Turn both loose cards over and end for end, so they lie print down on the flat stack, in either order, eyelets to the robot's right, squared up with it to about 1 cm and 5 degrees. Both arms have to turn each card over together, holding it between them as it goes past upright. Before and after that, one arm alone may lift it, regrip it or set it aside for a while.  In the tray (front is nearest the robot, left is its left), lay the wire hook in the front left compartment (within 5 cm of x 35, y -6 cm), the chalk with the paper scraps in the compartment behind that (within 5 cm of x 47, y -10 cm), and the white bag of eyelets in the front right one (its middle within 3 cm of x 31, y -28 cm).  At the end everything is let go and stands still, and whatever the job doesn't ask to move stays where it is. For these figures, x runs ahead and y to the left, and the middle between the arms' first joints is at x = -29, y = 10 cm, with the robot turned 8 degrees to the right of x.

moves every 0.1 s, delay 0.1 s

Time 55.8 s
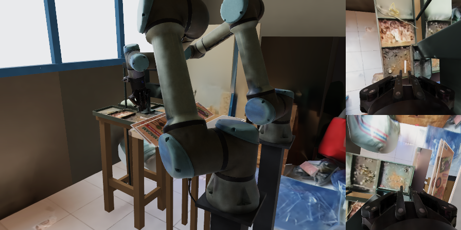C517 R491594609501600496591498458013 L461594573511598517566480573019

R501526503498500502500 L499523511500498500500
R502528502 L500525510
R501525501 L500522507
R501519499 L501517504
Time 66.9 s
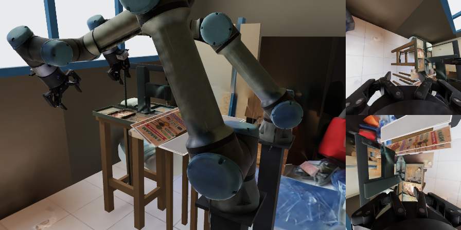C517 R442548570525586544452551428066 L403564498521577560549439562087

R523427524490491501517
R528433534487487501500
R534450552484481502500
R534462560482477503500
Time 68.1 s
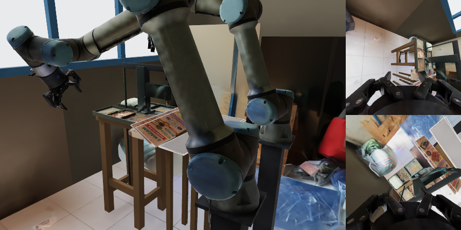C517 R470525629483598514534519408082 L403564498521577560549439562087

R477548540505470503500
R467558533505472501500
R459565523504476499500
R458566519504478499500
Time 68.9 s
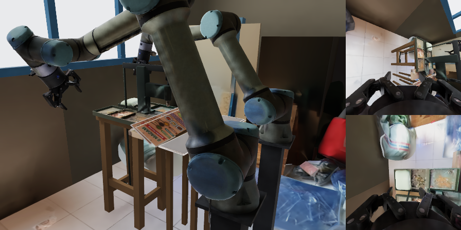C517 R446571647477597510579524443082 L403564498521577560549439562087

R476554505499497496500
R481546504499499496500
R488530501
R491520501
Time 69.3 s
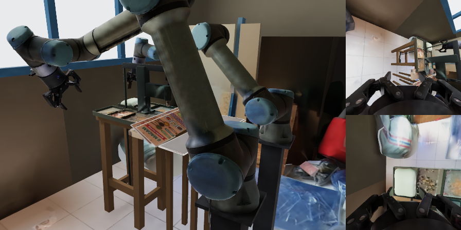C517 R438589649482598508581520445082 L403564498521577560549439562087

R496507500
R498503500
hold
hold
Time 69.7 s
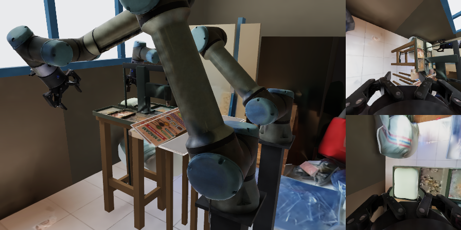C517 R437591649482598508581520445082 L403564498521577560549439562087

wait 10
R500503500499500498500
R499507501
R498518502499500495500
R497528502499500493500
R497529502499500494500
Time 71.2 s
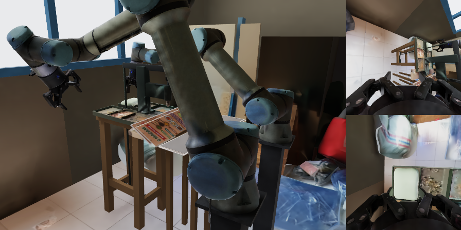C517 R437595650487599507582515445082 L403564498521577560549439562087

R497527501499500496500
R499524501
R498523501
R499518501
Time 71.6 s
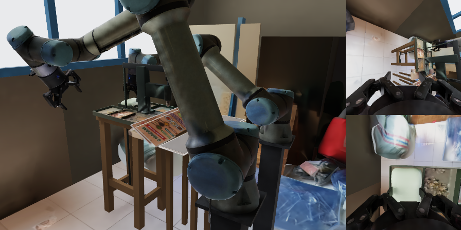C517 R436603650490599507582512445082 L403564498521577560549439562087

R499516501
R500510500500500500493
R500506500500500500493
R501503499500500500494
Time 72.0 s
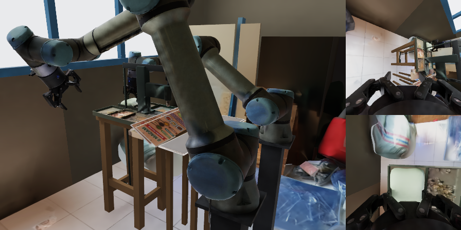C517 R435607650490599507582512445076 L403564498521577560549439562087

hold
hold
hold
hold
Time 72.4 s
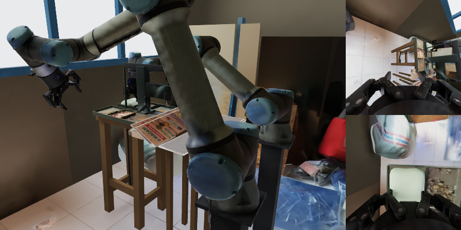C517 R436607650490599507582512445076 L403564498521577560549439562087

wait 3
R500501500500500500493
R500501500500500500493
R500501500500500500460
R500502500500500500460
R500502500500500500460
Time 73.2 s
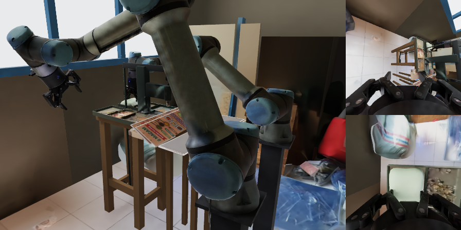C517 R436607650490599507582512445071 L403564498521577560549439562087

R500502500500500500460
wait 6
R501495499
R501489499
R506473496
R509459495
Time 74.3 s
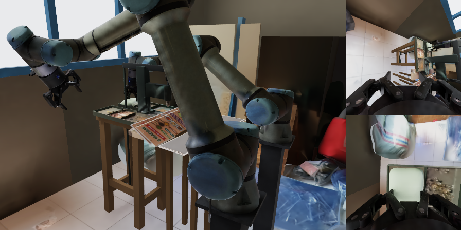C517 R436604650490599507582512445071 L403564498521577560549439562087

R526461485
R540472478
R552485470
R554489469
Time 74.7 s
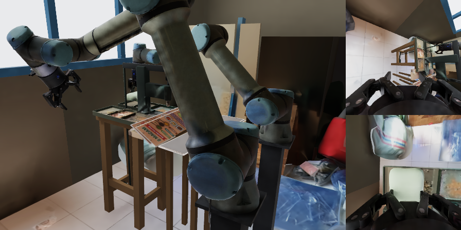C517 R449593642490599507582512445071 L403564498521577560549439562087

R556496467
R556496468
R554501469
R552504470
